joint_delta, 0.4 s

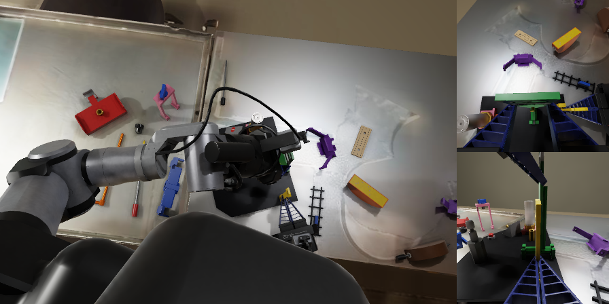R joints -2 -25 51 -52 -23 -59 -94, 288 -104 68, 82 57 0, 57 -82 3, 5. L joints -33 30 -49 -111 28 58 79, 364 -63 174, 40 -58 -71, -83 -56 -1, 44. Camera 140 -1 973, 23 9 -97, 35 -94 0

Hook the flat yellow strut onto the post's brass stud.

R495498499507500496506495 L500500500500500500500456
